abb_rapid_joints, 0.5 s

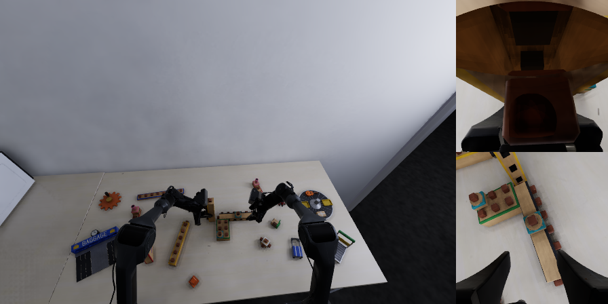R joints 5 122 -84 40 63 -85, 396 -141 80, -3 57 -82, 93 -28 -23, 59. L joints -12 125 -83 -57 57 110, 403 61 84, 3 -71 -70, -100 -5 1, 31. Camera -40 7 971, 69 -4 -72, -3 -100 2
T_ROB_R: MoveAbsJ [4.7,122.2,-83.7,40.3,62.7,-84.7], vmax, fine, tool0;
T_ROB_R: g_MoveTo 58.6;
T_ROB_L: MoveAbsJ [-11.7,125.0,-82.5,-57.1,56.6,110.0], vmax, fine, tool0;
T_ROB_L: g_MoveTo 31.5;

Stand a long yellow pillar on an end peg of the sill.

T_ROB_R: MoveAbsJ [5.0,127.5,-88.7,42.4,62.3,-106.0], vmax, fine, tool0;
T_ROB_R: g_MoveTo 60.0;
T_ROB_L: g_MoveTo 18.5;
